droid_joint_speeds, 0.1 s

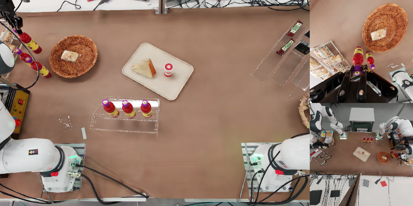R joints 6 35 12 -71 8 91 45, 621 221 267, -30 17 -94, -51 -86 1, 29. Camera -34 -499 1008, 33 3 -94, 0 -100 -3

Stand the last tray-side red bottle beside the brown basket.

[0.01, 0.05, -0.03, -0.29, 0.00, 0.31, -0.08, 1.00]
